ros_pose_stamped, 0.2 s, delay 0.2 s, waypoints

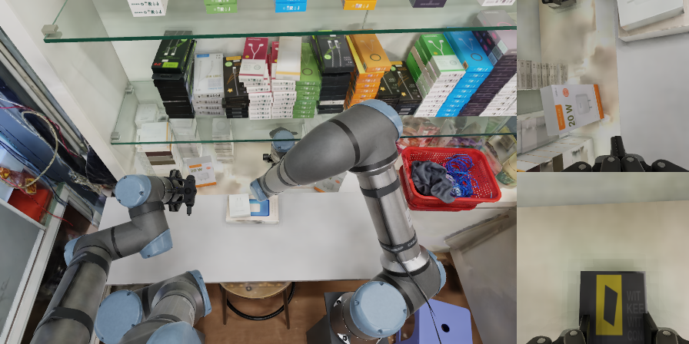R 646 -127 28, 36 -2 -93, -5 -100 0, 46. L 381 209 263, 48 -14 -87, -87 5 -49, 0. Camera -114 -28 1127, 54 -1 -84, -3 -100 -1
right_pose: {position: {x: 0.6461, y: -0.1269, z: 0.0280}, orientation: {x: 0.983, y: -0.023, z: 0.184, w: 0.004}}
right_gripper: {position: 0.0461}
left_pose: {position: {x: 0.3814, y: 0.2095, z: 0.2628}, orientation: {x: -0.653, y: 0.712, z: -0.221, w: 0.132}}
left_gripper: {position: 0.0000}

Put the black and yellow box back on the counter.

right_pose: {position: {x: 0.6528, y: -0.1281, z: 0.0159}, orientation: {x: 0.984, y: -0.022, z: 0.176, w: 0.003}}
right_gripper: {position: 0.0063}
left_pose: {position: {x: 0.3820, y: 0.2090, z: 0.2625}, orientation: {x: -0.654, y: 0.712, z: -0.221, w: 0.132}}
